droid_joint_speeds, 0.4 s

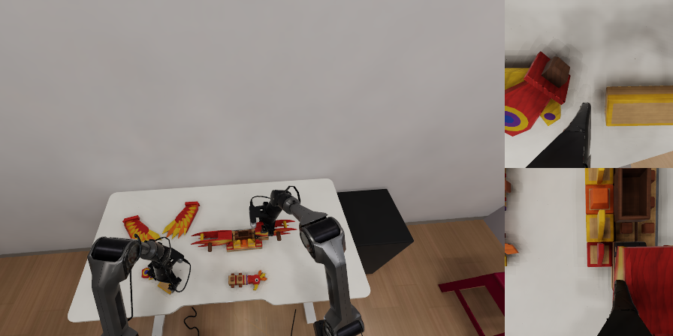R joints 17 123 -83 21 49 -89, 386 -124 128, -1 26 -96, 100 3 0, 41. L joints -11 120 -42 14 27 9, 221 286 31, -20 15 -97, -56 -83 -1, 83. Camera -61 -56 1073, 63 -4 -77, -8 -100 -1

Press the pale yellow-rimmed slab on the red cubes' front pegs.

[0.00, -0.01, 0.02, 0.01, -0.03, -0.02, 1.00, 0.01, 0.07, 0.01, 0.04, -0.07, -0.04, 0.16]
